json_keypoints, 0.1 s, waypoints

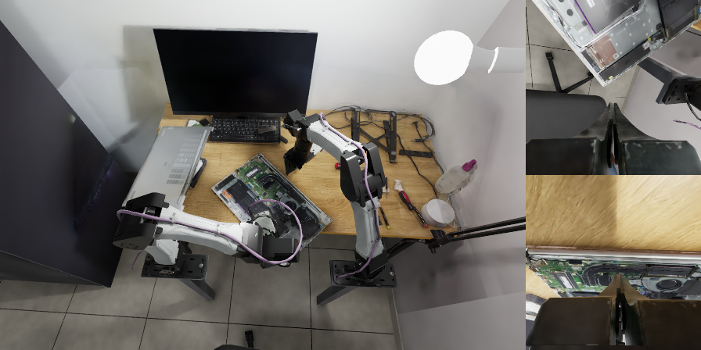R 352 -67 60, 2 6 -100, -72 -69 -6, 0. L 22 -29 85, 35 -27 -90, 23 -90 36, 0. Camera -198 17 945, 51 2 -86, 4 -100 1
{"right": {"points": [350.0, -74.4, 179.8, 359.6, -60.0, 60.6, 345.1, -73.8, 59.5]}, "left": {"points": [-20.6, 3.9, 192.4, 24.1, -37.6, 88.6, 19.4, -19.6, 81.3]}}

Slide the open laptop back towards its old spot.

{"right": {"points": [343.4, -88.5, 187.0, 350.2, -82.8, 67.0, 335.8, -96.7, 67.1]}, "left": {"points": [-21.8, 27.2, 178.2, 21.5, 2.0, 68.7, 17.3, 21.1, 64.5]}}
